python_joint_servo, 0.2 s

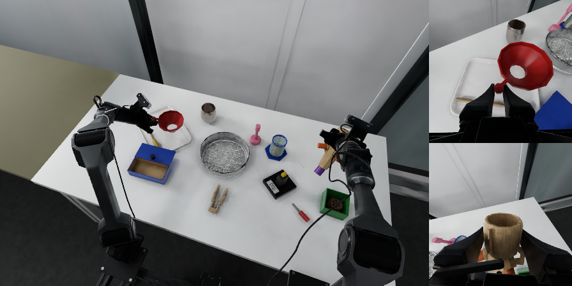R joints 3 101 -78 -11 20 26, 511 -292 230, 79 -7 -61, -20 -97 -15, 64. L joints 34 125 -86 -57 52 103, 475 432 91, 57 -38 -73, -57 -82 -2, 16. Camera -109 -50 928, 55 19 -82, 33 -95 -1
right.servo_j([0.051, 1.761, -1.358, -0.193, 0.346, 0.456])
right.gripper.move(0.064)
left.servo_j([0.586, 2.176, -1.504, -0.990, 0.910, 1.802])
left.gripper.move(0.016)

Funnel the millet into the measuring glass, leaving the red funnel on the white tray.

right.servo_j([0.069, 1.738, -1.340, -0.097, 0.429, 0.470])
right.gripper.move(0.052)
left.servo_j([0.610, 2.286, -1.637, -0.971, 0.962, 1.791])
left.gripper.move(0.001)
